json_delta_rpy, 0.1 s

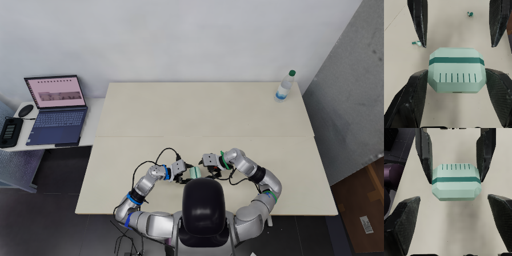R 229 -3 152, -13 74 -66, 99 16 -1, 66. L 227 37 137, 15 -89 -43, -99 -17 0, 54. Camera -98 26 1049, 52 1 -85, 0 -100 -2

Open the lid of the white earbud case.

{"right": {"position": {"x": -0.2, "y": 2.3, "z": -1.3}, "rotation": {"roll": 0.1, "pitch": -0.1, "yaw": 0.2}, "grip": 0.79}, "left": {"grip": 0.47}}
